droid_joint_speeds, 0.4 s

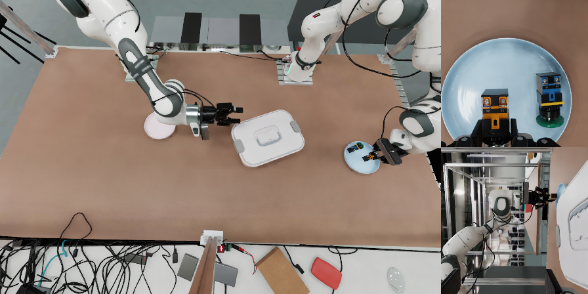R joints 34 30 9 -105 119 120 -56, 477 113 299, 1 100 -1, -1 -1 -100, 89. L joints 23 33 6 -104 -4 135 100, 573 825 80, -2 0 -100, -94 -33 2, 32. Camera 835 27 933, -33 0 -95, -2 100 0

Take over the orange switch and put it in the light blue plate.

[0.00, 0.00, 0.00, 0.00, 0.00, 0.00, 0.00, 0.00, 0.01, 0.08, -0.01, 0.02, 0.00, 0.07, 0.00, 1.00]
